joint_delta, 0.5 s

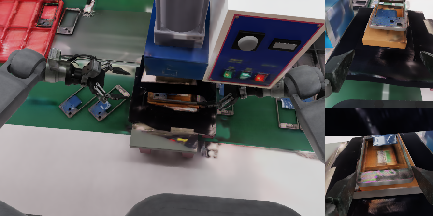R joints -19 41 -8 89 39 -17 -70, 479 -42 179, -1 93 -37, 100 1 0, 77. L joints -20 -20 63 -84 -68 -7 67, 478 195 190, 9 -92 -37, -99 -10 0, 88. Camera 91 43 878, 42 4 -91, 10 -100 0

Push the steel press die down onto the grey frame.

R506514489502494493514487 L489475496518500508523501
